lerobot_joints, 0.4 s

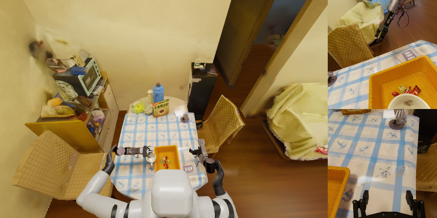R joints -10 28 3 -126 40 58 -12, 454 -246 166, 79 16 -59, 18 -98 -2, 71. L joints -33 56 43 -93 -25 -7 -57, 431 123 183, 18 -86 -47, -93 1 -37, 7. Camera -78 46 1254, 68 -3 -74, -3 -100 1
{"right_j1.pos": -10.3, "right_j2.pos": 28.4, "right_j3.pos": 3.1, "right_j4.pos": -126.0, "right_j5.pos": 40.1, "right_j6.pos": 58.4, "right_j7.pos": -12.2, "right_grip.pos": 100, "left_j1.pos": -32.9, "left_j2.pos": 55.8, "left_j3.pos": 42.9, "left_j4.pos": -93.1, "left_j5.pos": -24.8, "left_j6.pos": -7.4, "left_j7.pos": -56.7, "left_grip.pos": 10}

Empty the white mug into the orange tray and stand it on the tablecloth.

{"right_j1.pos": -10.3, "right_j2.pos": 28.4, "right_j3.pos": 3.1, "right_j4.pos": -126.0, "right_j5.pos": 40.1, "right_j6.pos": 58.4, "right_j7.pos": -12.2, "right_grip.pos": 100, "left_j1.pos": -30.8, "left_j2.pos": 53.4, "left_j3.pos": 44.4, "left_j4.pos": -81.6, "left_j5.pos": -33.1, "left_j6.pos": 2.5, "left_j7.pos": -60.3, "left_grip.pos": 0}
